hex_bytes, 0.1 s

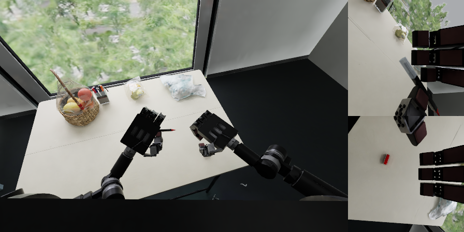R 117 729 384, -87 48 -7, 3 20 98, 34, tips -23 93 159, -33 125 154, -38 146 130, -36 167 106. L -83 663 418, 89 37 27, 17 28 -95, 7, tips -18 -100 155, -23 -117 136, -38 -122 102, -39 -140 76. Base. Camera 863, -1 81 59, 100 1 0

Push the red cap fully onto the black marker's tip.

7047F782A861784738B75800800800800800800800800800800800800800800800800800800F34800800800800800800800800800800800800800800800
